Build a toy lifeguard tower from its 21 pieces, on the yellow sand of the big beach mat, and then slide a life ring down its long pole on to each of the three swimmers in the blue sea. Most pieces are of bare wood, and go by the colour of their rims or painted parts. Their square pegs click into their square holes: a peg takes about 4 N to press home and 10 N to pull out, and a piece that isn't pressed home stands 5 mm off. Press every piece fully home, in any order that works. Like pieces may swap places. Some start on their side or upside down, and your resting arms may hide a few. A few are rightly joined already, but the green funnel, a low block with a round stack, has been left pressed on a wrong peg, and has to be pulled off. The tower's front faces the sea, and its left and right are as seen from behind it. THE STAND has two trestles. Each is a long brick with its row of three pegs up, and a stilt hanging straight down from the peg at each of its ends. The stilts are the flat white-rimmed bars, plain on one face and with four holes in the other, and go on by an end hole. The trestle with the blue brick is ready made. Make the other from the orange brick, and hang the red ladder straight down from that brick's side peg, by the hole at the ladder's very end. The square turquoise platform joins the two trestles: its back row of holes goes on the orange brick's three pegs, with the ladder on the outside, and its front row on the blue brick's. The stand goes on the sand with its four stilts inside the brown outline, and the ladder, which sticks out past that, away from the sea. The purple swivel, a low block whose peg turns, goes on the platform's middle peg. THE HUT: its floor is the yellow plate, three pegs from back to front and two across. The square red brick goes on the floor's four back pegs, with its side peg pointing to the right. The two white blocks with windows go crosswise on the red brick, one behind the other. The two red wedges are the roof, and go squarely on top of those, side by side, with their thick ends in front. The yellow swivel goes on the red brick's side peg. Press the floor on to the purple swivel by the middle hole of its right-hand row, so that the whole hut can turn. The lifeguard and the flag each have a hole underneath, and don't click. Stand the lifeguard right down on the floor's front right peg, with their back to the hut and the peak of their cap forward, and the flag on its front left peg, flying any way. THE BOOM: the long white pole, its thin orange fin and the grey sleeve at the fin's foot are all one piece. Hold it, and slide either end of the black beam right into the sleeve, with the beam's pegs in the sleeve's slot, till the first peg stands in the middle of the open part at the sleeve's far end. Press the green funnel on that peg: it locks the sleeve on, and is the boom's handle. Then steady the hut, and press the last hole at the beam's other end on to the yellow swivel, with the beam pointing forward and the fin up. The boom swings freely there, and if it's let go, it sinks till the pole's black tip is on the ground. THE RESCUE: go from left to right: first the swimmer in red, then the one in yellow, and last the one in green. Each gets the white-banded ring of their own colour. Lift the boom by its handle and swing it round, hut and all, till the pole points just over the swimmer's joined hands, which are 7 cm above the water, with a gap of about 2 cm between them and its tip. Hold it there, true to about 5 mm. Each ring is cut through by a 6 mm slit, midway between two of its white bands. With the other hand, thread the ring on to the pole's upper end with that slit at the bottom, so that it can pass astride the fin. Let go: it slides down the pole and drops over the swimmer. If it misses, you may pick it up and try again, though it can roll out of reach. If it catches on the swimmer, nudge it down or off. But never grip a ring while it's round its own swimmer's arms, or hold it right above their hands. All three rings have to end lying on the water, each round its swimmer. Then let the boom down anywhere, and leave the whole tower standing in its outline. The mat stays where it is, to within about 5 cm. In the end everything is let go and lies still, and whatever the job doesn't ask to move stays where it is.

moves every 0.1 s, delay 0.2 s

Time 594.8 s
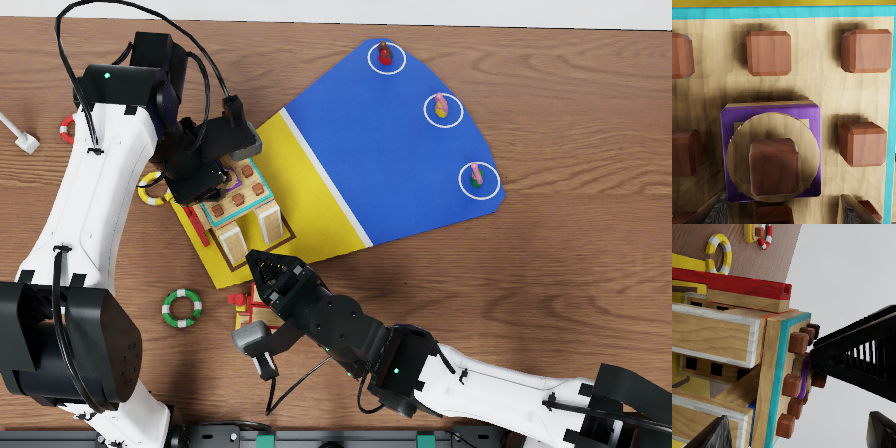C569 R477681308428528564472405511049 L461684333522597507550495413037

L497482507506500500500
L497485506505500500500
L497487506505500500500
L497488506505499500500
L497489506505499500500
